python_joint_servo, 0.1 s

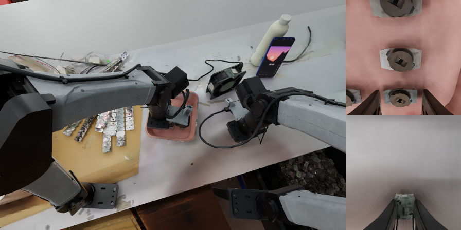R joints 17 88 43 -46 0 -4, 215 -214 16, -1 0 -100, 35 -94 0, 17. L joints -41 110 70 -51 0 52, 251 57 18, -1 1 -100, -100 7 1, 40. Camera 56 -4 554, 39 4 -92, 5 -100 -2
right.servo_j([0.292, 1.531, 0.752, -0.799, 0.001, -0.072])
right.gripper.move(0.017)
left.servo_j([-0.723, 1.925, 1.227, -0.887, -0.003, 0.916])
left.gripper.move(0.040)

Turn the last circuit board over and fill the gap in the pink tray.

right.gripper.move(0.014)
left.servo_j([-0.722, 1.923, 1.234, -0.895, -0.003, 0.918])
